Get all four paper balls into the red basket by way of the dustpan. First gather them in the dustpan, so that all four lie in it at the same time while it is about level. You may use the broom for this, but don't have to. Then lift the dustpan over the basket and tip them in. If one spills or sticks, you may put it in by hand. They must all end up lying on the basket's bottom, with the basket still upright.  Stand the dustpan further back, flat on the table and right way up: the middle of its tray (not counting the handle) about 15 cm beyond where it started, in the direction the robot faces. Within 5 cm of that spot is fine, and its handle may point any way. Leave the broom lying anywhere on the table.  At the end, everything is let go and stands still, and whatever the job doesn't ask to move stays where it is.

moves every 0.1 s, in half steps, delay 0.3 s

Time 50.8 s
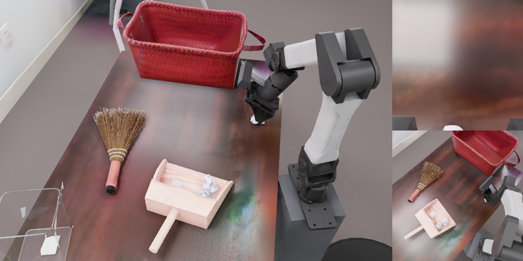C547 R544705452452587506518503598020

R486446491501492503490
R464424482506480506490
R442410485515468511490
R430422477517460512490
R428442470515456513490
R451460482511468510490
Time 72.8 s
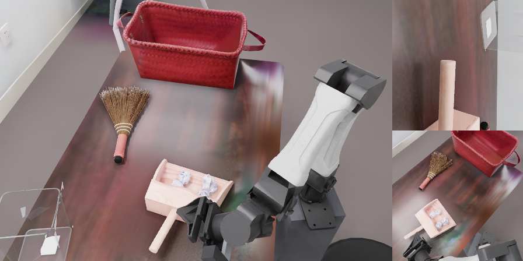C547 R492688357417554513449416519051

R503496499
R501496498
R501496498
hold
hold
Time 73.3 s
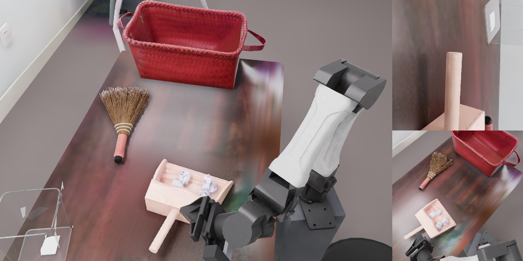C547 R494690359417554516449416519051

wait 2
R485506499499500502511
R471516499499500502511
R461530502503500499505
R457546509509500492500
R468538508509498491500
R469530504507496492500
R465522499504496495500
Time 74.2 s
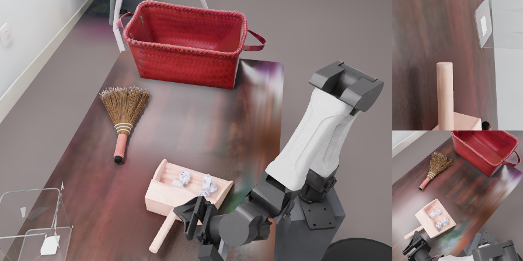C547 R490691358415550515454415523061

R464524501504496495500
R469520498506496494500
R470514494504494495500
R469512492503494497500
R467512491
